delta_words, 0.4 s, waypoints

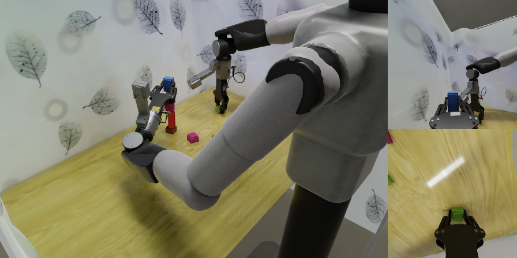R 108 616 1109, 1 100 0, -37 0 93, 31. L -88 439 950, 29 -33 90, 95 0 -30, 31. Camera 632, 0 54 84, 100 0 0

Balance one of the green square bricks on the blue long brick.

R up 1 tipaway 0 close 6 L down 1 tipaway 0 open 13
